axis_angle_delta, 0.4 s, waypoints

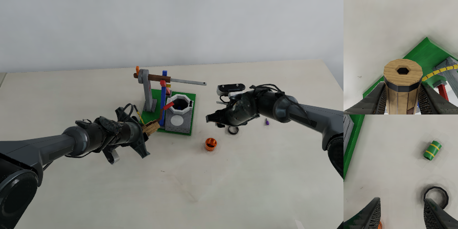R 399 -172 72, 35 12 -93, 10 -99 -9, 48. L 368 100 81, 48 -35 -81, 83 48 29, 35. Camera -2 27 714, 56 -3 -83, -5 -100 0

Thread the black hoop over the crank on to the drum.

right position: -0.1 -3.4 -1.2; rotation: -0.68 0.62 -0.39 6.5; gripper: 4.9
left gripper: 2.4
